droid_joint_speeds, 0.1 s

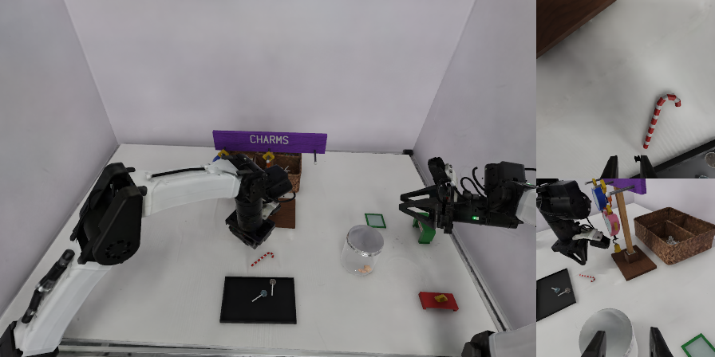R joints -15 79 50 -34 -70 -53, 306 -319 207, 40 86 -31, 88 -45 -14, 30. L joints -52 137 120 -69 -3 -18, 301 25 58, 8 -2 -100, -56 -82 -3, 15. Camera -163 -11 691, 75 0 -67, 2 -100 2

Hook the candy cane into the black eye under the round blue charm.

[0.00, 0.00, 0.00, 0.00, 0.00, 0.00, 0.68, 0.01, 0.49, 0.93, -0.59, -0.05, 0.32, 0.83]
